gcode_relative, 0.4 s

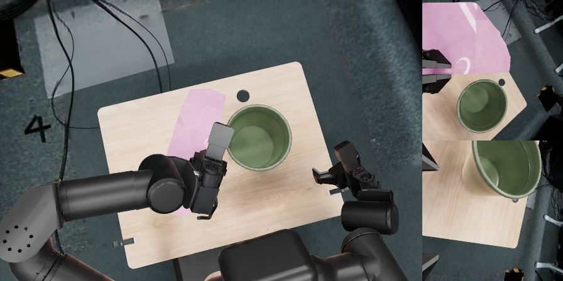R 262 -327 225, 55 15 -82, 29 -96 2, 107. L 329 33 452, 43 -15 -89, -52 -85 -11, 9. Camera 184 63 1457, 18 -4 -98, -24 -97 0

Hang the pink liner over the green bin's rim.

T2 G91 G1 X-13.8 Y-19.7 Z10.0 A1.1 B1.7 C-10.9 S0.0
